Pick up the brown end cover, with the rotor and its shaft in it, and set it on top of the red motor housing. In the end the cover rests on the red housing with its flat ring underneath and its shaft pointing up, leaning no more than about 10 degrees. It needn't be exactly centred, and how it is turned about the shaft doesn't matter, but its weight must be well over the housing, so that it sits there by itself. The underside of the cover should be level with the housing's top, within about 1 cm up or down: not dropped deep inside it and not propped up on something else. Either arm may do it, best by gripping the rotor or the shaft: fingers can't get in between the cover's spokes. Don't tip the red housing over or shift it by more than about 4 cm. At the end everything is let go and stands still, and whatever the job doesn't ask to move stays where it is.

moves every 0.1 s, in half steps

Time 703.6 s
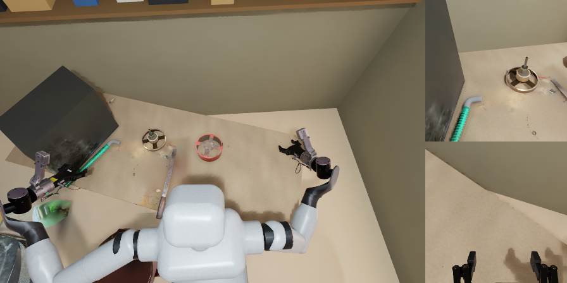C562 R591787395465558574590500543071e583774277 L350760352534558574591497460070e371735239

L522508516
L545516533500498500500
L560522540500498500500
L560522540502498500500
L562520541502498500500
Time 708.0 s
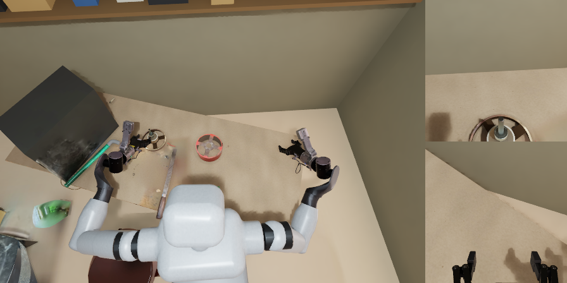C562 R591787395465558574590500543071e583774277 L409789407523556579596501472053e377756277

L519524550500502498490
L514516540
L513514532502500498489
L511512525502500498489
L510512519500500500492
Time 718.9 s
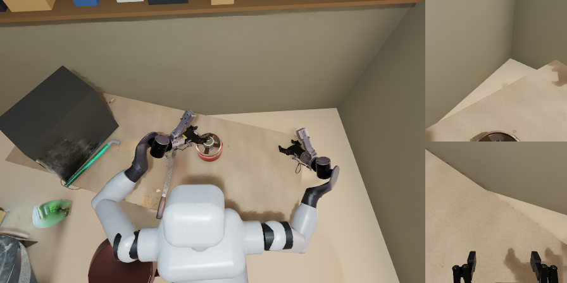C562 R591787395465558574590500543071e583774277 L486760396560556557569500428070e391751311

hold
hold
hold
hold
hold
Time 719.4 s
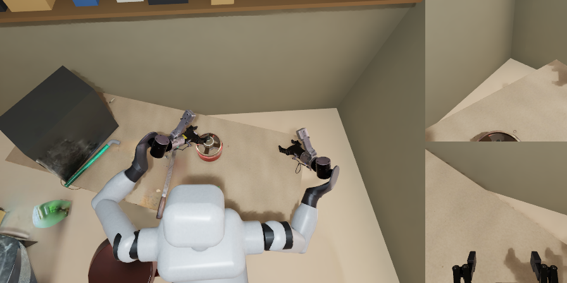C562 R591787395465558574590500543071e583774277 L486760396560556557569500428070e391751311

done
